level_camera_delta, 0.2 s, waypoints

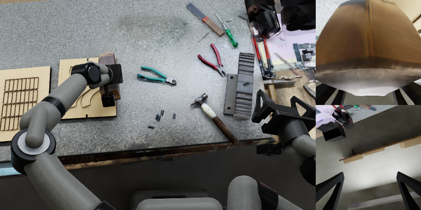R 273 640 275, -4 36 93, -96 -28 7, 89. L -199 962 507, -6 90 44, -99 0 -13, 64. Camera 1068, -1 93 37, 100 2 0

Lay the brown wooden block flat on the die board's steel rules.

L470489502503500500459
